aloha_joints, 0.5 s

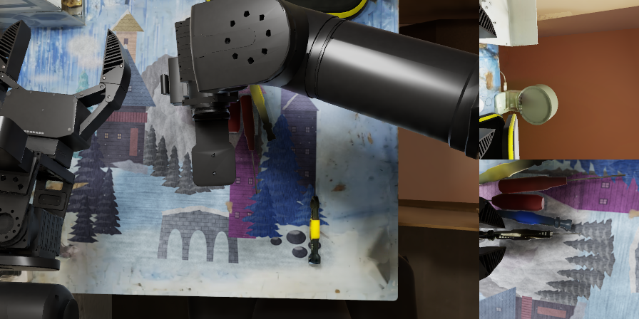R joints -70 -3 99 -62 29 -24 58, 406 101 30, 1 16 -99, 1 99 16, 21. L joints 19 11 3 -137 10 38 -6, 476 211 224, 95 -20 -26, -20 -98 1, 94. Camera 305 -17 853, 0 9 -100, -9 -99 -9
[0.331, 0.190, 0.051, -2.386, 0.177, 0.656, -0.101, 1.00, -1.215, -0.058, 1.735, -1.076, 0.515, -0.416, 1.013, 0.22]

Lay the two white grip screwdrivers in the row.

[0.331, 0.190, 0.051, -2.386, 0.177, 0.656, -0.101, 1.00, -1.173, -0.037, 1.701, -1.021, 0.567, -0.447, 1.011, 0.20]
